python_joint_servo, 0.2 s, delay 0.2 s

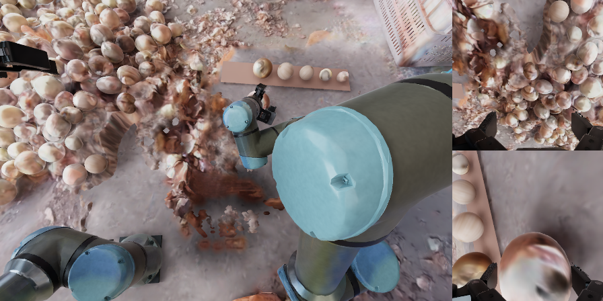R joints 110 -60 127 -189 -122 -50, 540 -117 39, 61 -34 -72, -63 35 -69, 86. L joints 73 -127 112 -105 -82 -16, 374 375 428, 51 0 -86, -4 100 -2, 88. Camera 92 25 735, 34 -2 -94, -4 -100 0
right.servo_j([1.917, -1.054, 2.213, -3.305, -2.127, -0.869])
right.gripper.move(0.086)
left.servo_j([1.281, -2.223, 1.947, -1.827, -1.433, -0.279])
left.gripper.move(0.088)

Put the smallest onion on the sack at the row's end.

right.servo_j([1.912, -1.044, 2.208, -3.313, -2.125, -0.874])
